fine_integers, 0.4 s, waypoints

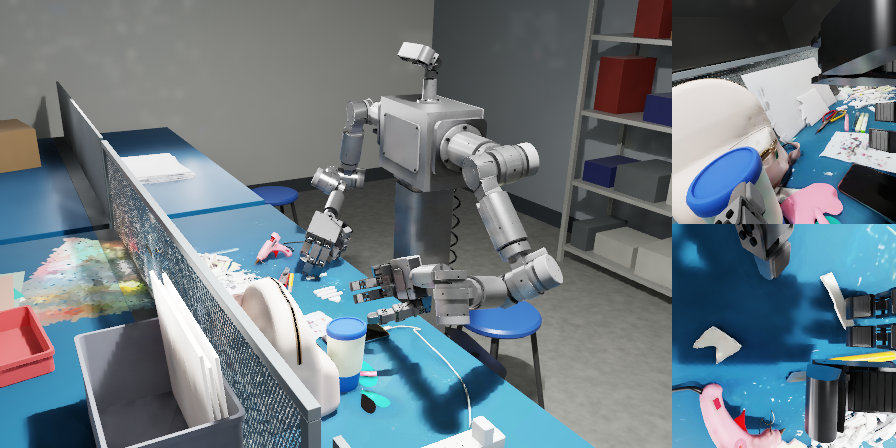R 305 -111 31, 6 -22 -97, -88 -47 5, 73, tips -59 -52 145, -80 -135 144, -57 -155 142, -5 -90 64. L 374 426 168, 94 2 -34, 2 -100 1, 129, tips -62 47 147, -95 192 126, -74 219 119, -11 105 32. Camera 904 1675 855, -32 -88 -34, -94 34 0
30471,-11088,3107,25493,-15182,2506,7280,-5922,-5162,14517,-7975,-13455,14428,-5652,-15487,14244,-544,-8993,6414,37384,42553,16752,-25679,-331,-17946,12900,-6171,4702,14663,-9481,19192,12616,-7352,21851,11915,-1106,10481,3236

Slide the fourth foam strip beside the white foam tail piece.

29964,-13172,3023,25392,-15207,2438,7467,-5899,-5210,14490,-7966,-13440,14423,-5633,-15452,14236,-548,-8983,6380,37382,42549,16753,-25684,-311,-17927,12900,-6171,4702,14663,-9481,19192,12616,-7354,21854,11913,-1106,10481,3236
